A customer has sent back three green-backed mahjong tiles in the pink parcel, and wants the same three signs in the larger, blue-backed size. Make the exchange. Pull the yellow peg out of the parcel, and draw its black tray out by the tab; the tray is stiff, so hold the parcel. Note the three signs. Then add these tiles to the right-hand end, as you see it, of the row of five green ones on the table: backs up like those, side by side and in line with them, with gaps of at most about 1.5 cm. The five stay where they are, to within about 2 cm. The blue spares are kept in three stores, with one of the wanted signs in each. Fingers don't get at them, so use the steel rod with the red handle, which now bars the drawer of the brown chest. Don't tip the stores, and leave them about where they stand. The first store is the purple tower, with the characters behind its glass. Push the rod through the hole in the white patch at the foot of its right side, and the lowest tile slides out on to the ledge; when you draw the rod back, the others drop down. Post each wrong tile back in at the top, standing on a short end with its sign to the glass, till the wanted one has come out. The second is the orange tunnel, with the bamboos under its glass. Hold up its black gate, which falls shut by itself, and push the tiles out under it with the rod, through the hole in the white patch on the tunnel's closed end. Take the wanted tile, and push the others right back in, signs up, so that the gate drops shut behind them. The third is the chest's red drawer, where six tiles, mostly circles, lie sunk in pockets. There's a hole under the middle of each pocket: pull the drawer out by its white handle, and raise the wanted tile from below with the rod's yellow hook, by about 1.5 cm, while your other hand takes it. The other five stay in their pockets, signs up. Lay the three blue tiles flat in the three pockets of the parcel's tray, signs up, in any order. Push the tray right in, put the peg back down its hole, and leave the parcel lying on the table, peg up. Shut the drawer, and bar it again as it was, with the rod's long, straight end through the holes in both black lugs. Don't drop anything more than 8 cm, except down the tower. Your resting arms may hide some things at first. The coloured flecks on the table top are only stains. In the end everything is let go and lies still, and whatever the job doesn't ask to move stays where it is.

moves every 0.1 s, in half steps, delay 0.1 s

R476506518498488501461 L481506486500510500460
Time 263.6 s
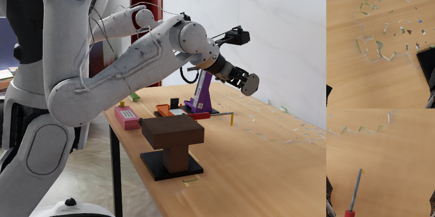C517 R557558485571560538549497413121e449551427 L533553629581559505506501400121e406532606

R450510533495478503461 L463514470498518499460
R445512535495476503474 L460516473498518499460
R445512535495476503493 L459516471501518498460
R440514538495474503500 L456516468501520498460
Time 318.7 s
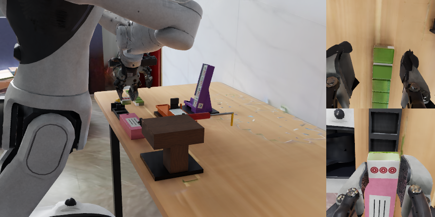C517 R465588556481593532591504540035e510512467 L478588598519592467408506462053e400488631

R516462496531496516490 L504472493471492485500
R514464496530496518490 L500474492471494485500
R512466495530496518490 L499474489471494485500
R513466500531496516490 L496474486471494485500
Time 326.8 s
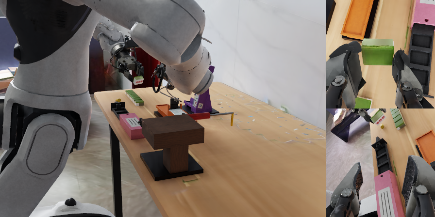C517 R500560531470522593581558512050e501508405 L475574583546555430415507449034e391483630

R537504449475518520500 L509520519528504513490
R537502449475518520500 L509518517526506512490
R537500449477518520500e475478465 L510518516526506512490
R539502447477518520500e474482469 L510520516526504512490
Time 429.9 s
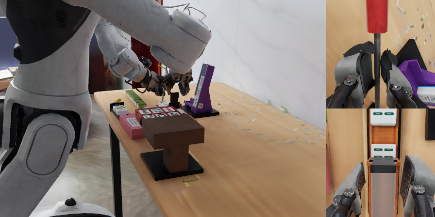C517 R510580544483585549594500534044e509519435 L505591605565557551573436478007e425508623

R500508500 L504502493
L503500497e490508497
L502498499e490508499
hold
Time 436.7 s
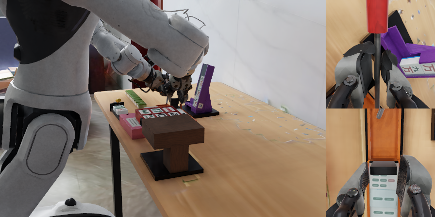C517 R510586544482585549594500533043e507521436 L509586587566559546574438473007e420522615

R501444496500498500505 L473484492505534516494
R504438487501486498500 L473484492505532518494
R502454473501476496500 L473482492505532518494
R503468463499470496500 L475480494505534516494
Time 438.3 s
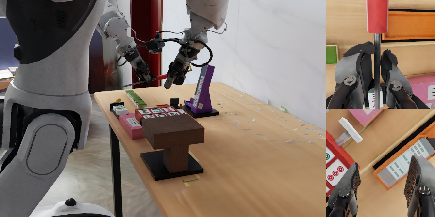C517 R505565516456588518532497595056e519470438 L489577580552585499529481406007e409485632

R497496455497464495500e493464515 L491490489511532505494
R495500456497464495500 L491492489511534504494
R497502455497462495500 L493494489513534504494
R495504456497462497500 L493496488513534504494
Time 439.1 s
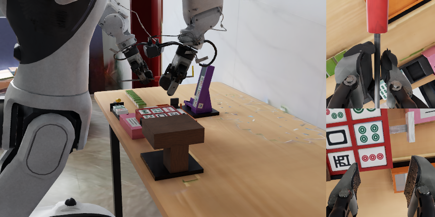C517 R503567499459591492477499597056e516457446 L486576575545589492481501402007e413479632

R498530485498490499500 L500498485513536500494
R499522491e498500520 L500498485513536500494
R499508496e494488519 L500498487515534498494
R504498499 L500498487515536498494
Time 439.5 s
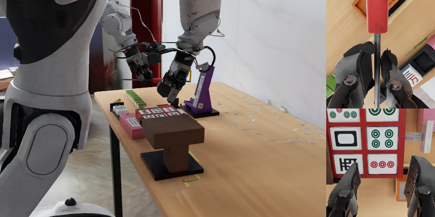C517 R502571496460591487469500595056e516456449 L485576572543590490456511411007e418476632

R504498499 L498500485513536500494
L500500487513534498494
L500502487515534498494
Re494488513 L500508485513536498494
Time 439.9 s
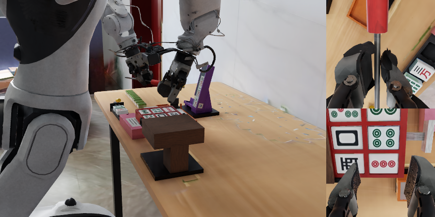C517 R502571496461591487469500595056e515455451 L485576569541591488435520427007e423473631

Re493486515 L505514485512536495494
R504500499 L506524487512534493494e546492485
L507532483511534493494e551496482
L507540483511536493494
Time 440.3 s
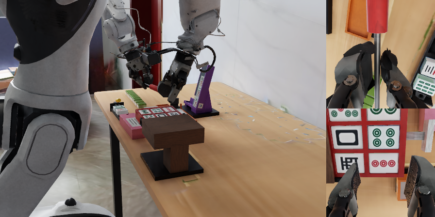C517 R502571496461591487469500595056e514453452 L486580566541590486419529448007e431472629

L507546483509536492494
L506556479508532494494
L507560477508528494494
L507560464503516497494
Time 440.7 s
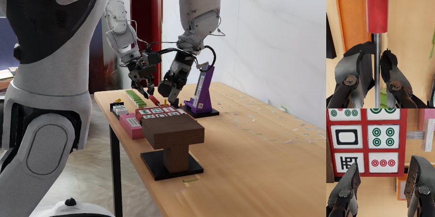C517 R502571496461591487469500595056e514453452 L488589562543588481412537472007e441475624

Re495492509 L507560456
Re495492509 L509546459
L511522457
L512504455
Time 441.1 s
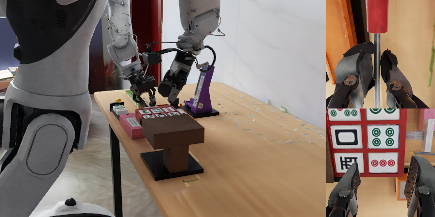C517 R502571496461591487469500595056e514453454 L490599554543588480411538476007e450484618

L513496456
L508498475
L506498479e520500483
L506498479e520500481
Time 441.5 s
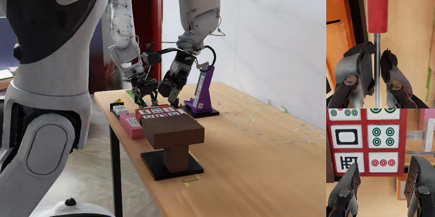C517 R502571496461591487469500595056e514452454 L492599548543588480411538476007e454486615

L506498479
L507498483
L505498483
L505498485
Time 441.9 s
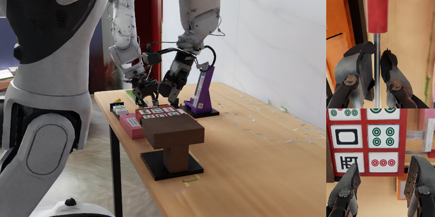C517 R503571496461591487469500595056e514452454 L493599544543588480411538476007e457486612

L505498485
L505498485
L504498489
L502498494
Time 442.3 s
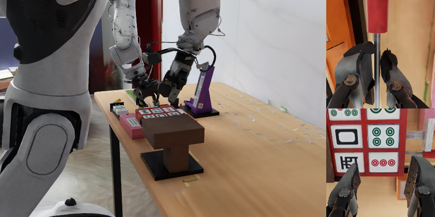C517 R503571496461591487469500595056e514452454 L493599542543588480411538476007e459487611

hold
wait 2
R500504500 L500494500
R500510500 L498490499
R498512499 L498488499
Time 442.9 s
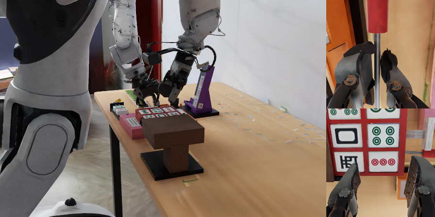C517 R503571496461591487469500595056e514453454 L494598541543588480411538476007e459487610

R496512499 L500486500
R496510499 L502488501
R499510498 L502486501
R499510498 L500486500
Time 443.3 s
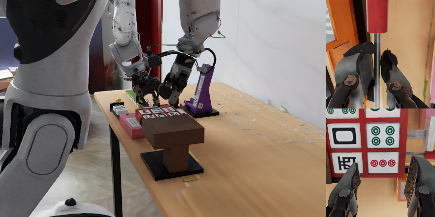C517 R503573496461591487469500595056e514454454 L494596541543588480411538476007e458485611

R498510499 L500486500
R498510499 L500488500
R498512499 L500486500
R497510497 L501486498
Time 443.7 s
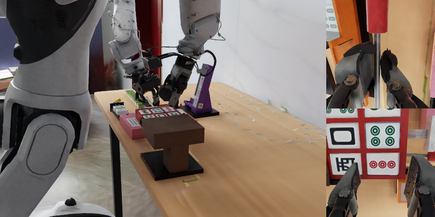C517 R503575496461591488469500595056e515455455 L493594541543588480411538476007e458484612

R497510497 L501486498
R499512498 L500486500
R499510498 L502486501
R496506499 L502492499
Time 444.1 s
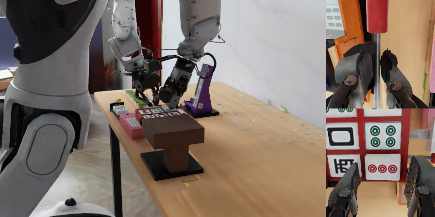C517 R503576496461591488469500595056e515456455 L493591541543588480411538476007e458482612

R498504499 L502496499
R496502499
hold
hold
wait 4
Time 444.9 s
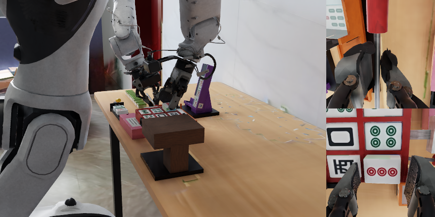C517 R503577496461591487469500595056e515456455 L494591541543588480411538476007e457482612

hold
hold
hold
R500500500500498500460
R500500500500498500460
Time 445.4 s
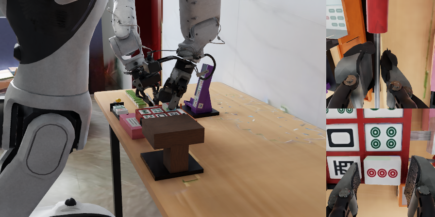C517 R503577496461591487469500595050e515457455 L494591541543588480411538476007e457482612

R499500502500500500460
R499500502500500500460
R499500502500500500460
R499476502
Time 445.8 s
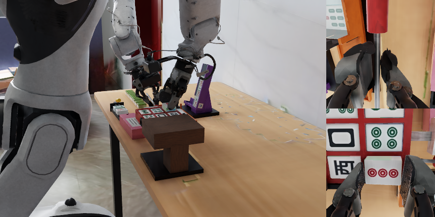C517 R503577496461591487468500595044e515456455 L494591541543588480411538476007e457482612

R499452502
R500452508501508498490 L500520500
R499468510501514496490 L500542500
R496482511501518496490 L494550513
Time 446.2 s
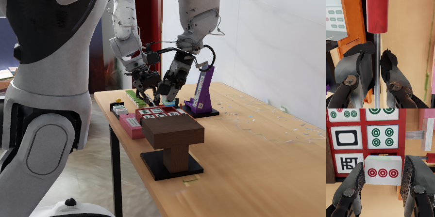C517 R502570496461591488472501596044e514452453 L494593541543588480411538476007e458483612

R496490513501522498490 L489544522
R494494513501522498490 L483526547
R494494513501520496490e491482501 L479512567
R495494509502514499490e488478513 L484504554
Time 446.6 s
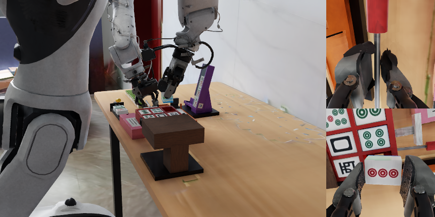C517 R501569498461592494487501599044e513451450 L492599547543588479411538476007e456485614

R501496504499512498490 L486486546
R500496506499518498490 L484470552
R498496506501514498490 L488476545e475458521
R498496506501512498490e491484508 L492464533e476452516
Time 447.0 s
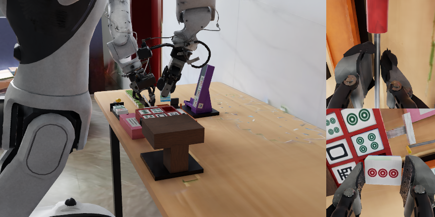C517 R500568500462592497497502600044e512449451 L489596556543588480411538476007e449480619

R497494510501514498490e488480513 L492446533
R500496506499514496490 L495436538
R501498502499508498490 L497460524
R499496504499510498490 L499460523495498503494
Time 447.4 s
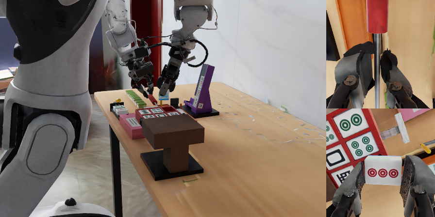C517 R499568501463593501507501600044e511446452 L488586563543588480411538476007e441469624

R498496508499518498490 L495448530492496506494
R498496506501512498490 L504456528496494501494
R498496508501514498490e489484509 L507470517488490505494
R496494511501520496490e486480510 L504474514478484512494
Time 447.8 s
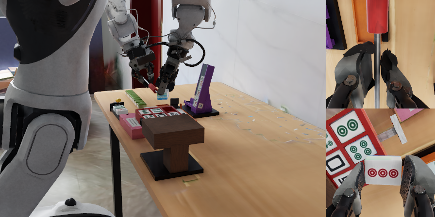C517 R498567502464593505516502599044e510445452 L487578567540588476410533471007e431464627

R497494510499522496490 L514472521474480511494
R495494509499522498490 L517474520474478511494
R492498512499522496490 L517476520474478511494
R490500518499522496490 L518476518473480513494
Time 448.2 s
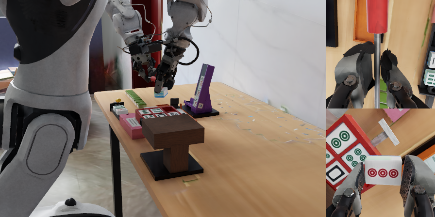C517 R496567505467594510532501595044e508442453 L489572569536586464413517454007e423463630

R484504524499522498490 L517476520473480513494e480498502
R482506532499522496490 L519476519474480511494
R476512537499522496490 L515478519473478513494
R473514540499522498490e504514526 L513478519473478513494
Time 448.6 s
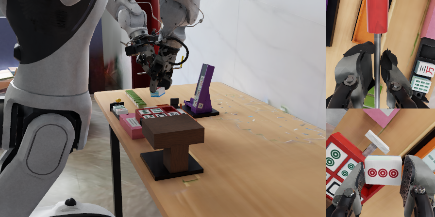C517 R494568510473595515549500587044e507442457 L492567572534580451420497440007e418463631

R465520546499524498490e508522530 L515476519473480513494
R460522555501524498490 L513478519473480513494
R456526555500522500490 L513480519476480511494
R460526557501520498490 L510482516476482511494
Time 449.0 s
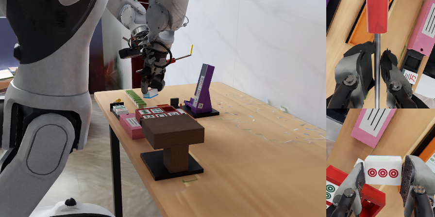C517 R487572520478596519564500577044e508445464 L494561575534572440431476432007e416464631

R473520542501514498490 L507490512483488507494
R471520541500514500490 L509490513485488508494
R470524551499520498490 L507486511480486511494
R466520548501516498490e505542533 L507490512484488510494
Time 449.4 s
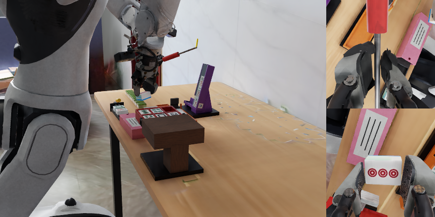C517 R481577530482596522574499568044e508451473 L496557576536565433440462430007e415465631

R466522548501514498490e508548528 L505492512484486510494
R464524556500520500490 L505488512480484511494
R464520550500516500490 L503492511483488509494
R466522548500516500490 L505492512483488509494
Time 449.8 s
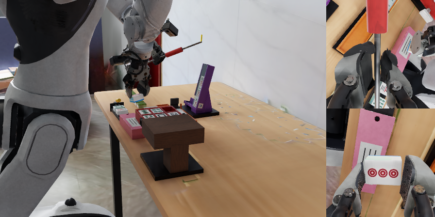C517 R474581539487596523582497558044e508460480 L498554578539558429450448431007e415465631

R467526555501520498490e499564531 L505488512479486513494
R466522548501516498490e502566521 L503492511484488512494
R463522547499516502490 L503492511484488510494
R466522548500516500490 L503490509483488509494
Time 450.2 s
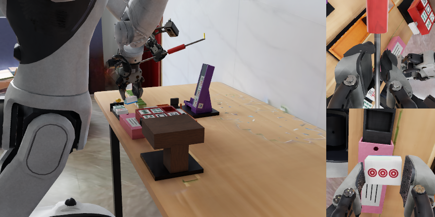C517 R468586549491597524588496547044e507470486 L500551580543550425460436434007e415466631

R469520545501514498490e489558524 L503494511484488510494
R481512528500510500490e501552504 L500500508492494506494
R485518516501506502490 L500498506490494505494
R496524511 L502492507485490508494e489514503
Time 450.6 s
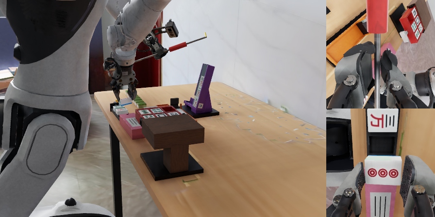C517 R464589555494597525591496540044e505479491 L501549582546545423467429438007e415466631

R498526508500504500490 L501496509487492509494e486516504
R498522506e504542493 L504494507490492505494
R499518504e506544487 L503496505493494504494
R497508503 L503496505492494506494
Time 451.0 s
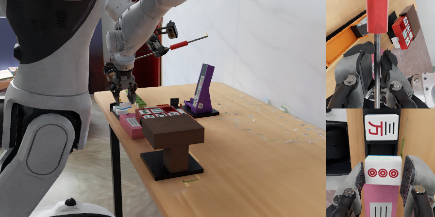C517 R463594557495597525592495539044e504486491 L502546583549540422475421444007e413468632

L502494507489492507494
R503498503 L502494507488492507494e489512503
Re506520487 L502494507488492507494e487516502
Re507524485 L502496507490492505494
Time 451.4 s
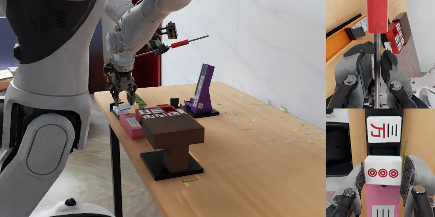C517 R462595557495597525592495538044e505489490 L503544584551535422482416450007e412469632

L501500504
hold
hold
hold
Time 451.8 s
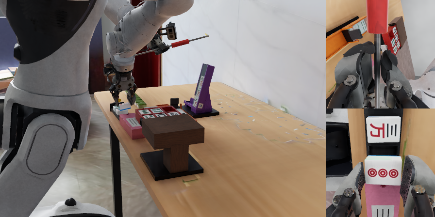C517 R462595557494597525592496538044e506491488 L503544584553534422484414452007e411470632

R502506501
R500512500
R500516500502500499490
R498516499e500526492
R497516497e501530490
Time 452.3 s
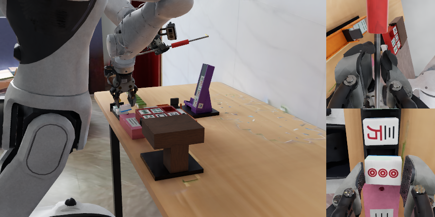C517 R463597558495596527592494538044e505493488 L503544585553534422484414452007e411470632

R496514499
R498514501500498500490
R500510500
R496512499e500522492
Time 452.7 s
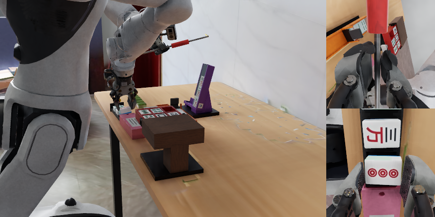C517 R463599558495596527592494538044e505497487 L503544585553534422484414452007e411470632

R496512501e499528491
R491510501
R491506503
R495506503
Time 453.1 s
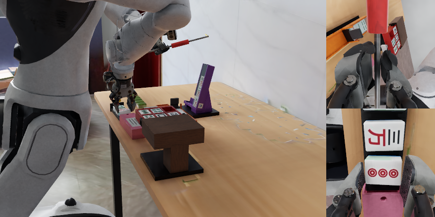C517 R462601558495596526592494538044e505501486 L503544585553534422484414452007e411470632

R498506501
R498506499e500514492
Re500514492
hold
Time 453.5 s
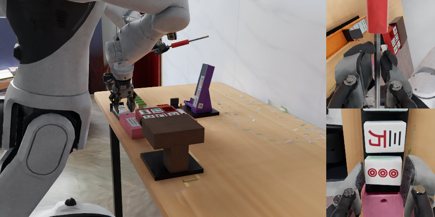C517 R462602558496596527592494539044e504502486 L503544585553534422484414452007e411470632

hold
hold
hold
R498498499500500500514
R500500500500500500511
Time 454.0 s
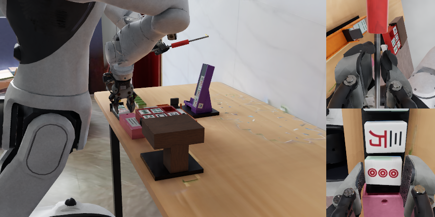C517 R462602558495596527592494538044e504503486 L503544585553534422484414452007e411470632

R500500500502500501509
hold
hold
hold
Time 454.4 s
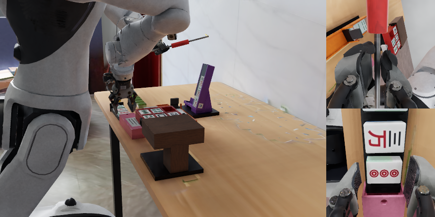C517 R462602558495596527592494538054e505503485 L503544585553534422484414452007e411470632

R501470498
R504440495501500502500
R508432500503502505500
R524442489508506515500e538490438
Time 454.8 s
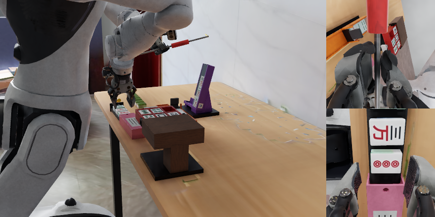C517 R461595557493596528592495538054e507500482 L503544585553534422484414452007e411470632

R536446478513510525500e548502404
R547452470516514530500 L499498489497500497494e491512501
R541452469515512532500 L500496479495500496494e489516501
R545452468516514530500 L500492466491498495494
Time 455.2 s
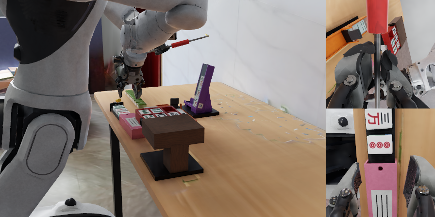C517 R467585553478590537594510533054e515499465 L503544583553533422483413453007e411471632

R549450471518514531500 L500490458489498495494
R547452469516514530500 L497490455487500494494
R549454471516514530500 L497490455487500494494
R544454472515514532500 L499490456489498495494
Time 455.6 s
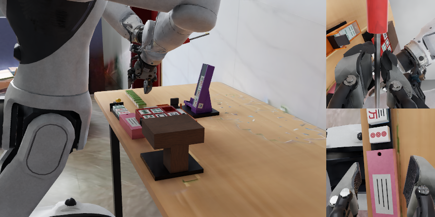C517 R476575547462578550592527527054e518499444 L503542576556524420481411459007e411473632

R546456472515514532500e485514418 L499490456489498495494
R549456477516514530500e482516428 L497490455487500494494
R548458479515516532500 L497490455487500494494e504522499
R548458481515514532500 L497492455487500496494e502524501
